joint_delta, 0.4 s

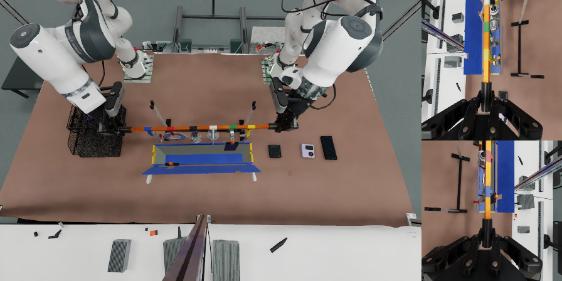R joints 51 5 -35 -95 9 117 -80, 633 -314 443, 25 17 -95, 97 3 26, 27. L joints -65 5 47 -97 -7 117 72, 613 284 449, 26 -15 -96, -97 -2 -26, 27. Camera 868 27 1050, -31 0 -95, -1 100 0

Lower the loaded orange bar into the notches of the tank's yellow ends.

R471566497603547450476473 L543566503583430466545473
